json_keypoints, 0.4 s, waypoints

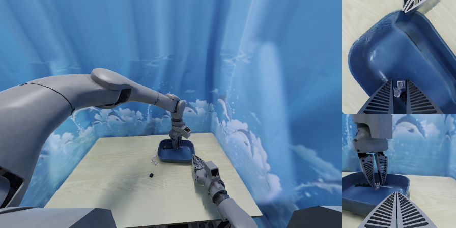R 270 -110 62, 94 22 -26, 23 -97 0, 0. L 377 -12 30, 0 -1 -100, -75 66 -1, 27. Base. Camera -120 24 602, 86 1 -51, 0 -100 -1
{"right": {"points": [157.6, -136.9, 93.3, 268.0, -100.4, 62.1, 272.6, -119.8, 62.1]}, "left": {"points": [376.5, -10.7, 150.0, 359.2, 3.1, 29.7, 394.4, -28.0, 30.3]}, "base": [0.0, 0.0, 0.000]}

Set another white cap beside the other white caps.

{"right": {"points": [157.5, -136.9, 93.3, 268.0, -100.5, 62.1, 272.6, -120.0, 62.1]}, "left": {"points": [376.5, -9.4, 137.6, 358.7, 5.4, 17.4, 395.1, -26.8, 17.8]}, "base": [-0.2, 0.2, 0.001]}
